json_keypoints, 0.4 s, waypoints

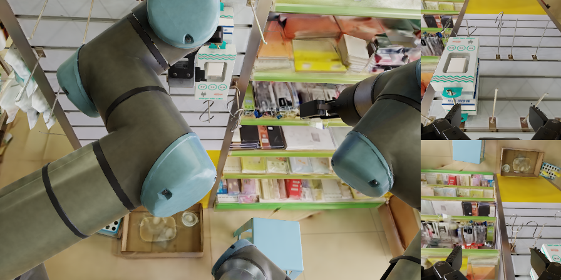R 376 -328 1572, 49 2 -87, -2 100 1, 87. L 492 -21 1662, 70 0 -72, 0 100 0, 88. Camera -4 -13 2081, 52 -11 -85, -6 -99 9
{"right": {"points": [317.7, -330.0, 1676.7, 377.0, -381.2, 1571.1, 374.9, -273.9, 1572.5]}, "left": {"points": [407.9, -21.2, 1748.1, 491.5, 32.9, 1662.2, 491.9, -74.7, 1662.3]}}

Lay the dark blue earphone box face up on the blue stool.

{"left": {"points": [411.9, -33.1, 1751.0, 495.6, 21.5, 1665.6, 496.2, -86.1, 1665.1]}}
